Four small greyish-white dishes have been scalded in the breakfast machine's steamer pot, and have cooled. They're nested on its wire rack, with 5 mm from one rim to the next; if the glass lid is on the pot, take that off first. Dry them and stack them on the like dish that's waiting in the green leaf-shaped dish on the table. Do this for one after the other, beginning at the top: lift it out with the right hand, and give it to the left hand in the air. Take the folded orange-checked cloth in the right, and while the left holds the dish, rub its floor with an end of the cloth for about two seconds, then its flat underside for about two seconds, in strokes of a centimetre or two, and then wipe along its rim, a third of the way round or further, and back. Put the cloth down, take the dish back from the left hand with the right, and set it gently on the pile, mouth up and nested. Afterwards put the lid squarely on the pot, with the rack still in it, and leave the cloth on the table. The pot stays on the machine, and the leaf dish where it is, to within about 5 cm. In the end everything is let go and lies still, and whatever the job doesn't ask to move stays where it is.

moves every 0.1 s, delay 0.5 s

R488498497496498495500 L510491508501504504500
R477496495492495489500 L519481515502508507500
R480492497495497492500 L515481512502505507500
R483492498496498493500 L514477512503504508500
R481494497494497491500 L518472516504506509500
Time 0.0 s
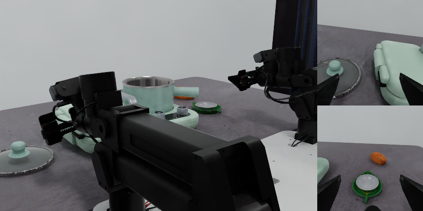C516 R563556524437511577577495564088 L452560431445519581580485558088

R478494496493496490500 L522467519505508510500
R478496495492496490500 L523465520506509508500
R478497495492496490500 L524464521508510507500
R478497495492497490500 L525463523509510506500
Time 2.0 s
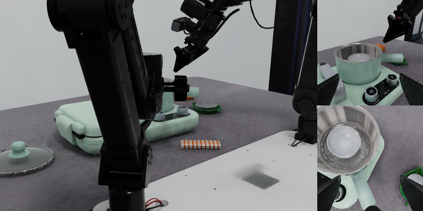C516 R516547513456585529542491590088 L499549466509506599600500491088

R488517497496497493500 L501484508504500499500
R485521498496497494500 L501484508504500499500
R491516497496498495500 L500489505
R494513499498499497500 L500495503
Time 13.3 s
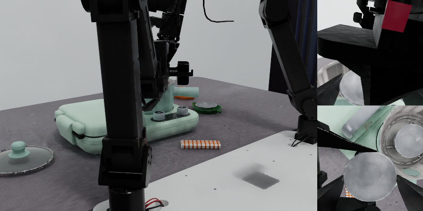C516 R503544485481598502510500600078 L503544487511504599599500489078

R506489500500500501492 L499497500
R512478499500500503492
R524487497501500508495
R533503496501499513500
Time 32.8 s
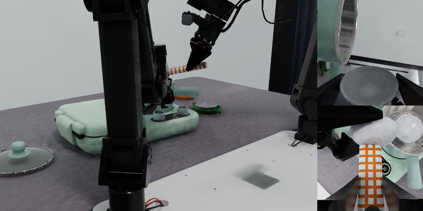C516 R520543481453588505509500600033 L503544487511502599483401503078

R496497490
R496498488
R500497495
R504496500
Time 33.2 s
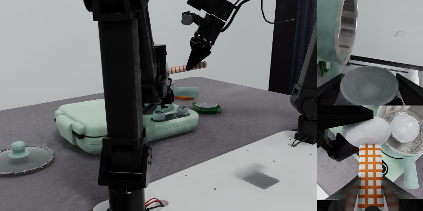C516 R521543484453588504510501599033 L503544487511502599483401503078

R506497503
R506498503
R507500503
R508500503
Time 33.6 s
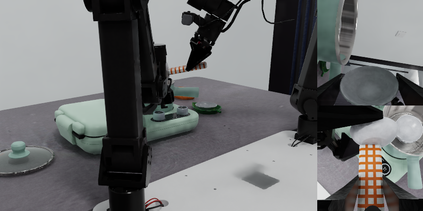C516 R520543481453588504509500600033 L503544487511502599483401503078

R507499502
R504499501
hold
hold
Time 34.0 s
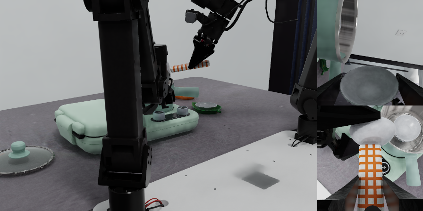C516 R522542481451587505510500599033 L504544486512502599483401503078

hold
R507499504 L499500500502500522490
R514498509 L499500500505500544490
R513497515 L499500500507500558490
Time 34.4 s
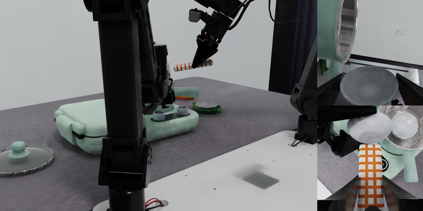C516 R524541482451587505510500599033 L504544486512502599483401503078

R509498518 L500499500507500562490
R499499517 L500499500507500562490
R493499513 L500499500507500557490
R492498508 L501498500505500540490
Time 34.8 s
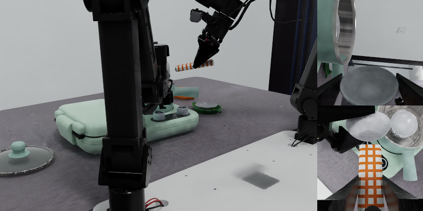C516 R526541483451587505510500599033 L504544486512502599499400502078

R492498506 L501498500505500537490
R491497506 L501498500505500538490
R491498506 L501498500505501538490
R494497504 L501498500503501524490
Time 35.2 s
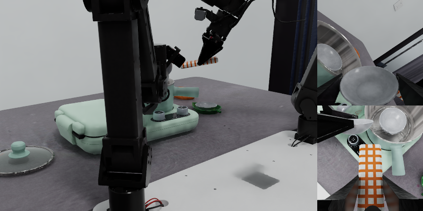C516 R528541490452588505511500599033 L503545486511502599567426494078

R494497504 L501498500504501529490
R493497504 L501498500505500539490
R494498504 L501498500505500537490
R494498504 L501498500505501544490
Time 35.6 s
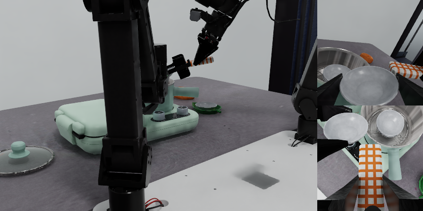C516 R526541493453588504510500599033 L503545486511502599594468490078

R494497504 L501498500506501553490
R495497502 L501498500505501537490
R497497500 L501498501503500516490
R497498500 L501498501501500503490
